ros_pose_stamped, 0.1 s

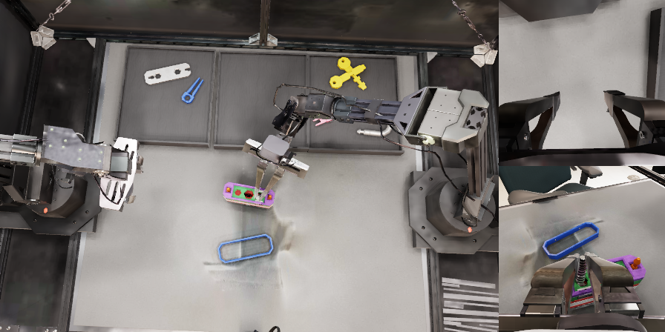R 2 -8 91, -84 35 -41, 38 92 0, 5. L 12 273 102, 1 -1 -100, 99 -13 1, 49. Camera -164 10 1061, 23 1 -97, 5 -100 0
right_pose: {position: {x: 0.0019, y: -0.0078, z: 0.0913}, orientation: {x: -0.163, y: -0.825, z: -0.106, w: 0.531}}
right_gripper: {position: 0.0053}
left_pose: {position: {x: 0.0122, y: 0.2729, z: 0.1025}, orientation: {x: 0.753, y: 0.658, z: -0.001, w: 0.008}}
left_gripper: {position: 0.0486}

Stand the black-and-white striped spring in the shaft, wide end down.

right_pose: {position: {x: 0.0000, y: -0.0065, z: 0.0883}, orientation: {x: -0.164, y: -0.826, z: -0.107, w: 0.529}}
right_gripper: {position: 0.0000}
left_pose: {position: {x: 0.0119, y: 0.2728, z: 0.1025}, orientation: {x: 0.753, y: 0.658, z: -0.001, w: 0.008}}
left_gripper: {position: 0.0490}
